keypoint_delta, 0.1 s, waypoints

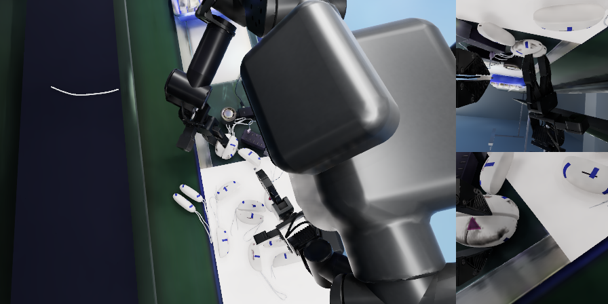R -30 1012 390, 37 91 -16, -84 40 37, 43. L 111 913 240, -46 16 88, -15 -98 10, 6. Camera 1040, 0 94 33, 100 0 0

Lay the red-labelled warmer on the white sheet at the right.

R498491501462518517534482485 L500501500501504499499493501
